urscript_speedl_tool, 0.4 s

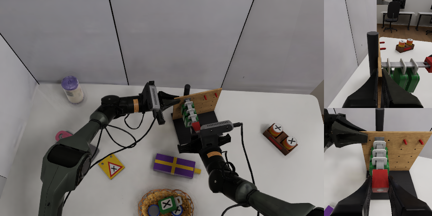R 109 789 332, -20 48 85, 97 -1 23, 24. L 43 782 440, 95 20 23, 23 0 -97, 5. Camera 942, -1 89 46, 100 1 0

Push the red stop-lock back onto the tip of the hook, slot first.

speedl(in_tool([0.013, 0.002, 0.020, 0.00, 0.00, 0.00]), a=5) # right
rq_move(255) # right
speedl(in_tool([0.000, 0.000, 0.000, 0.00, 0.00, 0.00]), a=5) # left
rq_move(255) # left
